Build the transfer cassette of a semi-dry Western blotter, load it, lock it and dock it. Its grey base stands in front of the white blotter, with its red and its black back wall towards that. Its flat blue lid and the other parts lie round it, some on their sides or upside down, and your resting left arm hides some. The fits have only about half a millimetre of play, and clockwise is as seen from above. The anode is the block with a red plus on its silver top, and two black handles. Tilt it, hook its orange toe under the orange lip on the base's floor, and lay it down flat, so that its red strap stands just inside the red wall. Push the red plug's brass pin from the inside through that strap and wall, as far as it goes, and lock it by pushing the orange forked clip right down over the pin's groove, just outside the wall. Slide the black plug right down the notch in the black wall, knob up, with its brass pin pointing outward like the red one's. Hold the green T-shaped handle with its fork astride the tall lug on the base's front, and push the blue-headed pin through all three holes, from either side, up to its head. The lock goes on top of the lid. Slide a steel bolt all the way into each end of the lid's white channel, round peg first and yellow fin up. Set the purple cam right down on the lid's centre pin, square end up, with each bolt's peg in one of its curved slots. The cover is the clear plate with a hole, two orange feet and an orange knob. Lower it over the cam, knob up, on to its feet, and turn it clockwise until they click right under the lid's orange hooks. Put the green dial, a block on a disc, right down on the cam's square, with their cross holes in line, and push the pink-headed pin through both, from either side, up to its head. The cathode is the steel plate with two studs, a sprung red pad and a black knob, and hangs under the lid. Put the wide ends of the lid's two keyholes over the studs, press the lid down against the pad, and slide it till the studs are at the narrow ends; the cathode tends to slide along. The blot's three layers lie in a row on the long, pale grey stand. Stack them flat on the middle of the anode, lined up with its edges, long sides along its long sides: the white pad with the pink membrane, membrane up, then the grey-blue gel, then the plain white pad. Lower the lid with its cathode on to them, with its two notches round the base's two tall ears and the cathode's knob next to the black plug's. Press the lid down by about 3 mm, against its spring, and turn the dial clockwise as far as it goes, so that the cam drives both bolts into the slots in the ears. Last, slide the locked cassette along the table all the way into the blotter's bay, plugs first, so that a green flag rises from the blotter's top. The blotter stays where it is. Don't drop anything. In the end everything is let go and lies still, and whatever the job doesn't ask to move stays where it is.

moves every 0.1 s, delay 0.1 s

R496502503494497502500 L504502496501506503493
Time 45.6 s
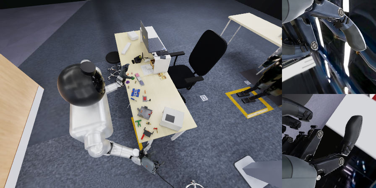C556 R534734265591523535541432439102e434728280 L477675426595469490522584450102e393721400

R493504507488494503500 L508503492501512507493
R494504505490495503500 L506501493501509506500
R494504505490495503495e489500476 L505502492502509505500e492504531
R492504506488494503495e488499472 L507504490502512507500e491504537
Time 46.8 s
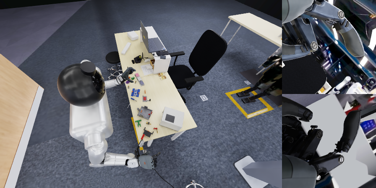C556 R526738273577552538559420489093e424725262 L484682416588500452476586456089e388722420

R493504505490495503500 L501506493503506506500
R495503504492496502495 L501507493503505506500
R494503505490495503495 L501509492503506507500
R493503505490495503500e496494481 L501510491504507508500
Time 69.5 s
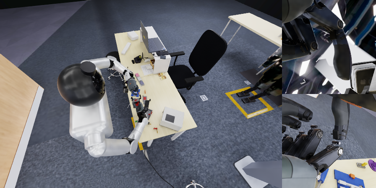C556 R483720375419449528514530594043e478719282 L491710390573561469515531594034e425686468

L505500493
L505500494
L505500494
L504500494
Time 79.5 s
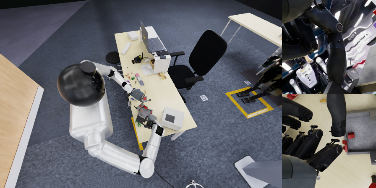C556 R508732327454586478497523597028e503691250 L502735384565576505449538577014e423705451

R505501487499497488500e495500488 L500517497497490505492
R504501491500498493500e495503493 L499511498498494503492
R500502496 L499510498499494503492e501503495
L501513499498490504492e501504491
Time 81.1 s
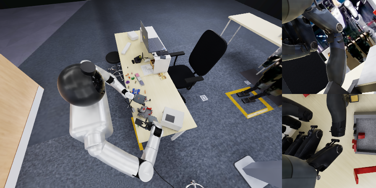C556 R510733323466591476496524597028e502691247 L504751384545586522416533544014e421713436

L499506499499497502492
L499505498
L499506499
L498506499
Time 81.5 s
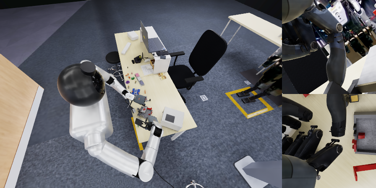C556 R510733323466591476496524597028e502691247 L504753384543587523414532541014e421714434

L498506499499499501492
L498505498
L499504498
L499504499
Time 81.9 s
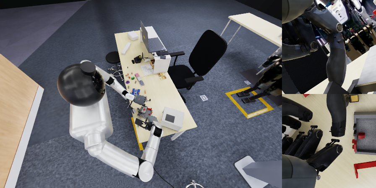C556 R510733323466591476496524597028e502691247 L504755384542588523414532540014e421714433

L499505499
L499505499
L498504498
L498504498
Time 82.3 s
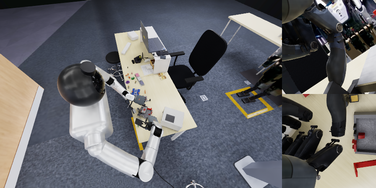C556 R510733323466591476496524597028e502691247 L504756384542588523414532539014e421714432

L498505498
L498506498500500501492
L498505498
L498503498
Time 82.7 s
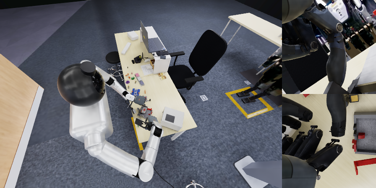C556 R510733323466591476496524597028e502691247 L504758384542588523413531539014e421714432

L498502498
L498502498
L498502498
L499501499
hold
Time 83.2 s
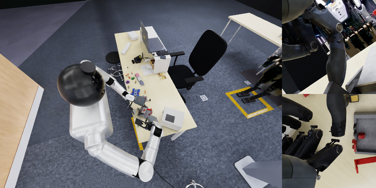C556 R510733323466591476496524597028e502691247 L504758383542588523413531539014e421714432

hold
L499503499
L499506499
L499507500501501500492
L499505500
L500504500
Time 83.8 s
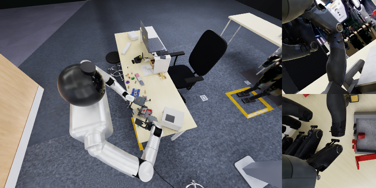C556 R510733323466591476496524597028e502691247 L504760383542588523414531540014e421715431

L500504500
L500504500
L500504499
L500503499
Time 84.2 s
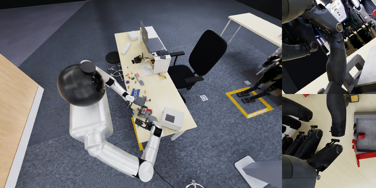C556 R510733323466591476496524597028e502691247 L504762383542588523414531540014e421715430

L500503500
L500502500
L500503500
L500503499
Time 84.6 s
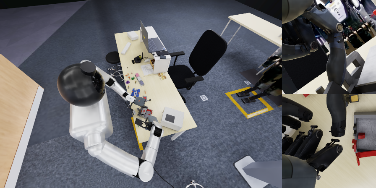C556 R510733323466591476496524597028e502691247 L504763383542588523414531540014e421715430

L500503500
L500503500
L500504500
L499503499
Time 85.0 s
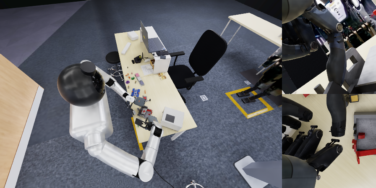C556 R510733323466591476496524597028e502691247 L504764384542588523414531540014e421715429

L499503499
L500503500
hold
hold
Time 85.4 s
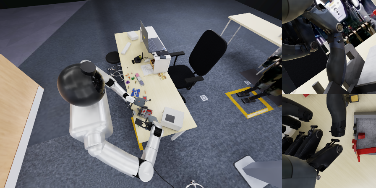C556 R510733323466591476496524597028e502691247 L504765383542588523414531540014e421715429

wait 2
L500501500
L500502500
L500503500
L500503500
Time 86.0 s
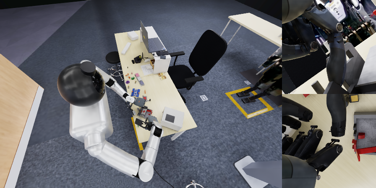C556 R510733323466591476496524597028e502691247 L504766383542588523414531540014e421715429

L500503500
L500503500
L500503499
L500503499
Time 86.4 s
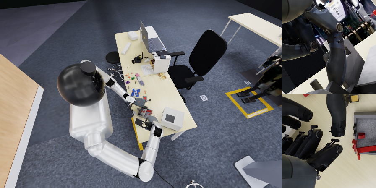C556 R510733323466591476496524597028e502691247 L504767383542588523414531540014e421715428

L500503500
L500503500
L499502501
L500500500
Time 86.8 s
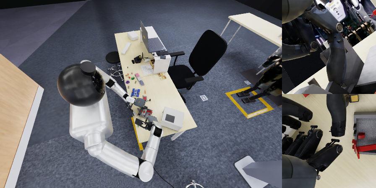C556 R510733323466591476496524597028e502691247 L504768383542588523414531540014e422715427

hold
hold
hold
L499500501501500503492
L499499502502500506492
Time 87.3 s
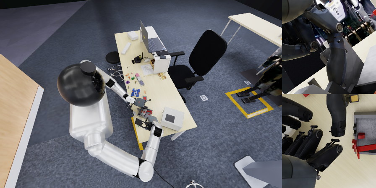C556 R510733323466591476496524597028e502691247 L504768383542588523414530540014e422715427

L499499503502500505492
L500499503503499505492
L500499503503499507492
L501499502503500508492
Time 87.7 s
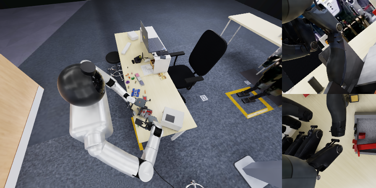C556 R510733323466591476496524597028e502691247 L503767383535590526412522541014e423714428

L501499501503500508492
L502499501504499508492
L502499501504500508492
L502499500503500508492
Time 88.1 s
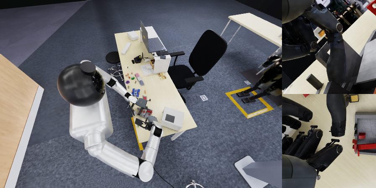C556 R510733323466591476496524597028e502691247 L504767383525592530410511541014e426713427

L502499500503500509492
L501500500502500506492
hold
L498501501
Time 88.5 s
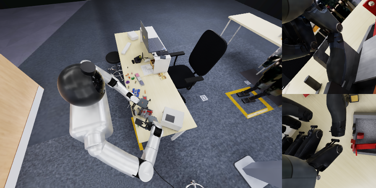C556 R510733323466591476496524597028e502691247 L505767383517593534409501542014e430711425

L498501501
L498501501
hold
hold
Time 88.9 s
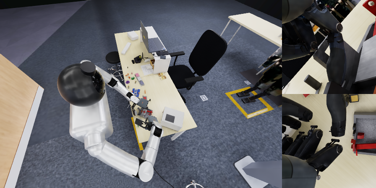C556 R510733323466591476496524597028e502691247 L504767383516593534409501542014e430711425

hold
hold
hold
hold
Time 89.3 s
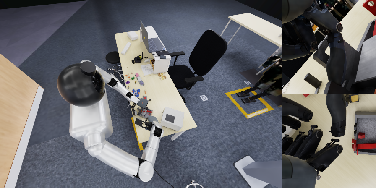C556 R510733323466591476496524597028e502691247 L504767384516593534409500542014e430711425

hold
L501499500500501499492
L501499500500502498492
L502499500500503498492
L502499500500504498492
L502499501501504499492
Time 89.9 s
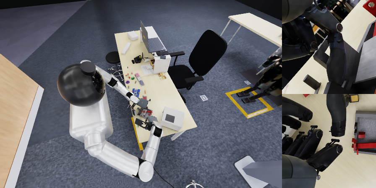C556 R510733323466591476496524597028e502691247 L504767383518593533410501544014e430711426

L502499502501503501492
L502499503501503501492
L502499503501504501492
L501499502
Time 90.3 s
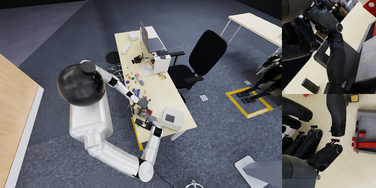C556 R510733323466591476496524597028e502691247 L504767384518593533413500549014e430710427

hold
hold
hold
L500500501499500497492
L500500501497500494492
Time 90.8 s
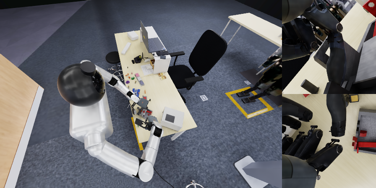C556 R510733323466591476496524597028e502691247 L504767384519593533413500550014e431710428

L500501501496500494492
L500501501496501494492
L501501501497502495492
L501500501498504496492
